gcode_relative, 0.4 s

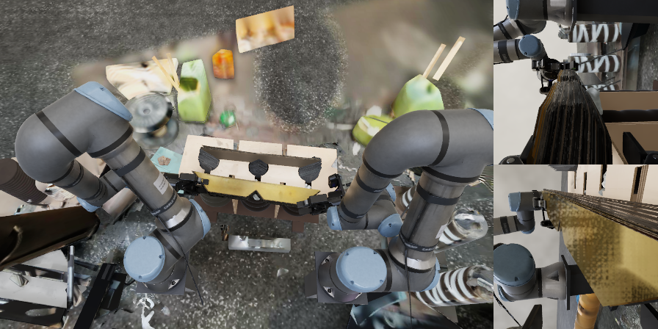R 218 -157 60, -16 96 -23, 3 -22 -97, 88. L 297 174 41, -4 -100 -8, -2 8 -100, 79. Camera -122 1 1061, 45 3 -89, 5 -100 -1

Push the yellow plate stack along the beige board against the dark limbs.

T1 G91 G1 X14.4 Y-1.1 Z1.7 A0.0 B0.2 C-1.1 S87.6
T2 G91 G1 X0.6 Y-0.1 Z0.0 A0.0 B0.2 C1.7 S39.5
